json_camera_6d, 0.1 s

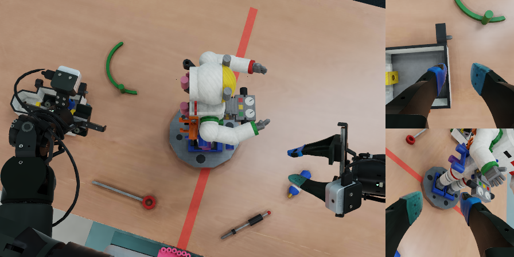R 175 64 720, -89 -8 45, -10 -93 -35, 39. L -238 -45 882, 14 -30 95, 96 29 -5, 25. Camera 912, 0 -31 -95
{"right": {"position": [0.175, 0.064, 0.720], "rotation": [-0.451, 0.354, -0.819, -0.096, -0.932, -0.349], "gripper": 0.039}, "left": {"position": [-0.238, -0.045, 0.882], "rotation": [0.257, -0.911, -0.322, 0.957, 0.287, -0.049], "gripper": 0.025}}

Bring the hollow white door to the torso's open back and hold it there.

{"right": {"position": [0.176, 0.064, 0.720], "rotation": [-0.452, 0.354, -0.819, -0.096, -0.932, -0.350], "gripper": 0.040}, "left": {"position": [-0.254, -0.047, 0.891], "rotation": [0.179, -0.951, -0.251, 0.976, 0.203, -0.076], "gripper": 0.024}}
